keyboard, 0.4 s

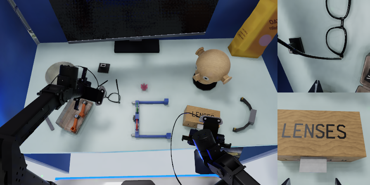R 256 792 235, 14 72 68, 98 0 -20, 53. L -212 759 422, 21 82 54, -28 58 -77, 0. Camera 864, 0 89 46, 100 0 0

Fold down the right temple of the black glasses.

L> d2 f8 w6
